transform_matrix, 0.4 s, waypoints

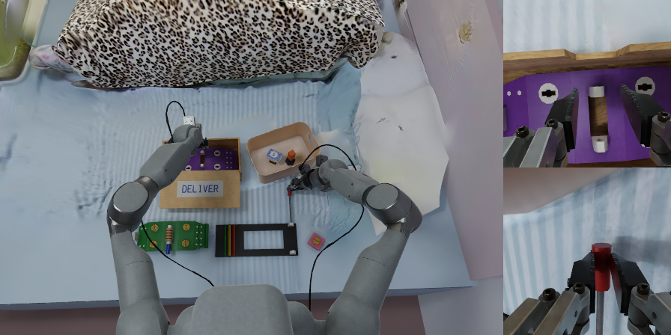R 561 -190 28, 10 42 -90, -2 -91 -42, 17. L 740 186 105, 34 -1 -94, 2 -100 1, 36. Camera 55 -22 1418, 40 -1 -91, -3 -100 -1
right matrix: 0.995 -0.022 0.095 0.561 -0.060 -0.906 0.420 -0.190 0.077 -0.423 -0.903 0.028; gripper: 0.017
left matrix: 0.941 0.016 0.338 0.740 0.019 -1.000 -0.005 0.186 0.338 0.011 -0.941 0.105; gripper: 0.036

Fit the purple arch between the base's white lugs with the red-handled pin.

right matrix: 0.995 -0.023 0.096 0.561 -0.061 -0.906 0.420 -0.190 0.077 -0.424 -0.903 0.029; gripper: 0.000
left matrix: 0.942 0.014 0.336 0.740 0.017 -1.000 -0.004 0.185 0.336 0.010 -0.942 0.053
